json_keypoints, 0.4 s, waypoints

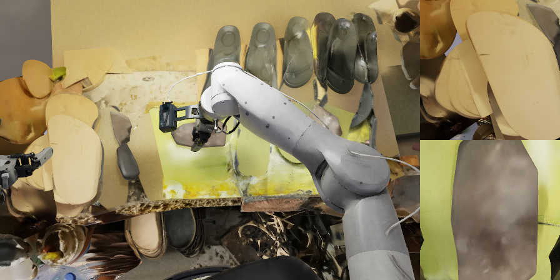R 525 -11 34, 3 36 -93, 99 -12 -1, 104. L 457 352 248, 78 -19 -59, -25 -97 -2, 126. Camera 127 2 957, 37 -5 -93, -14 -99 0
{"right": {"points": [521.5, -54.0, 146.0, 464.1, -3.5, 34.7, 586.7, -18.7, 33.2]}, "left": {"points": [363.1, 375.2, 318.9, 438.9, 281.6, 246.5, 475.5, 423.1, 249.6]}}

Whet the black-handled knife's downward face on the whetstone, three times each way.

{"right": {"points": [505.5, -20.2, 170.7, 470.3, 52.1, 66.4, 571.0, 13.0, 61.5]}}
